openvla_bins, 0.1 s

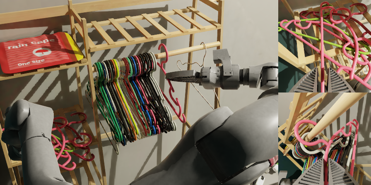R 109 -56 1222, -94 -1 35, 33 27 90, 8. L -345 219 1121, -18 43 89, 98 4 17, 23. Camera 824, 0 -84 -54

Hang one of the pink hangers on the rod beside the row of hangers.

128 128 129 126 129 127 0 128 129 129 128 128 127 47
